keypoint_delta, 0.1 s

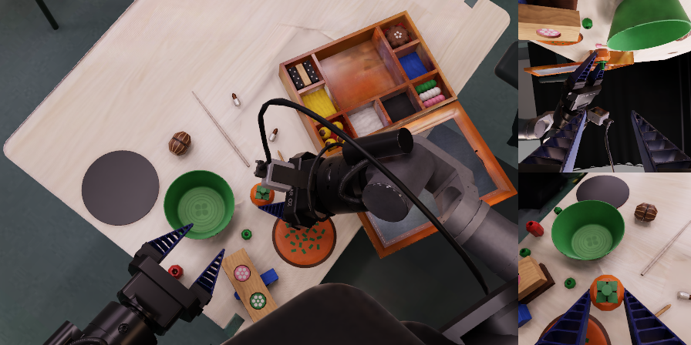R 9 1052 253, -71 70 7, 12 1 99, 41. L -83 955 156, 56 36 75, -78 -9 62, 60. Camera 1105, 0 96 27, 100 0 0

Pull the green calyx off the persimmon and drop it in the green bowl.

R489462488491483521478483439 L497520496526506477471500521
